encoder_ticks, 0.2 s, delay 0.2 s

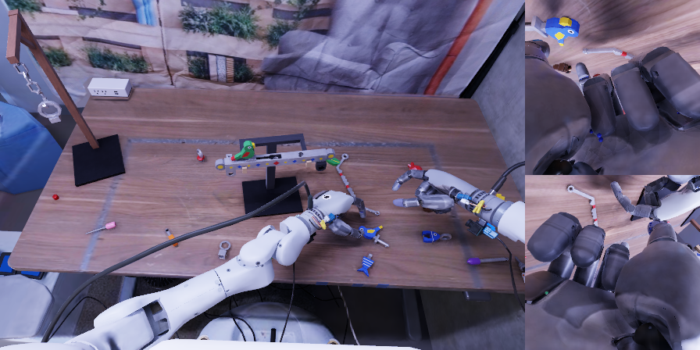R joints -74 -49 19 -103 8 7 45, 484 -290 184, -3 75 -66, -95 17 24, 38, tips -52 -140 241, -48 -186 240, -19 -135 143, 4 -133 146, 21 -137 140. L joints 35 14 63 -88 37 15 -1, 470 -229 56, -3 -52 -86, 99 -15 5, 39, tips -83 142 217, -83 191 218, -35 141 113, -14 141 110, 7 145 107. Camera 30 10 881, 58 4 -81, 6 -100 0
1210,1495,2261,871,2144,2124,2558,38,-52,-140,241,-48,-186,240,-19,-135,143,4,-133,146,21,-137,140,2444,2209,2760,1041,2467,2219,2036,39,-83,142,217,-83,191,218,-35,141,113,-14,141,110,7,145,107

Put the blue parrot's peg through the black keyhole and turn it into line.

1210,1495,2261,871,2144,2124,2558,40,-52,-140,241,-48,-186,240,-19,-135,143,4,-133,146,21,-137,140,2432,2190,2768,1090,2458,2195,2043,42,-83,142,217,-83,190,218,-35,141,113,-14,141,109,7,145,107
